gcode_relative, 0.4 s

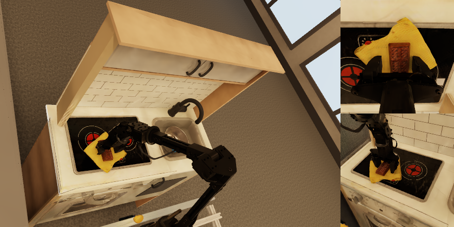R 299 70 23, 6 2 -100, 0 100 2, 54. Camera 1 500 790, 37 -65 -67, -32 -76 56

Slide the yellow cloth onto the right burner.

G91 G1 X30.4 Y-46.0 Z0.0 A-0.3 B-0.3 C-0.2 S54.5
